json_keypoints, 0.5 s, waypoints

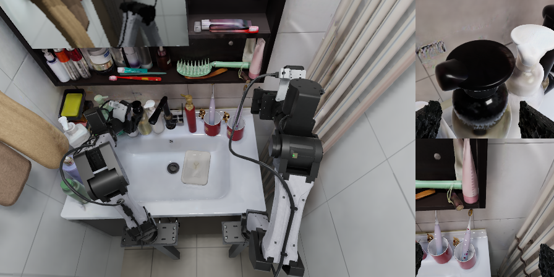R 265 -222 484, 93 -8 -37, -9 -100 0, 94. L 460 271 164, 82 -46 -33, -51 -86 -6, 62. Camera -160 -32 946, 53 -1 -85, -2 -100 -1
{"right": {"points": [154.1, -211.7, 527.7, 270.4, -164.8, 483.8, 260.2, -278.4, 483.7]}, "left": {"points": [361.4, 326.5, 204.1, 439.4, 236.2, 161.7, 480.8, 306.4, 166.8]}}

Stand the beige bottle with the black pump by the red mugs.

{"right": {"points": [154.7, -212.0, 529.0, 270.4, -164.8, 483.8, 260.4, -278.4, 483.7]}, "left": {"points": [376.2, 318.9, 200.9, 455.6, 229.5, 158.8, 495.9, 300.1, 163.6]}}
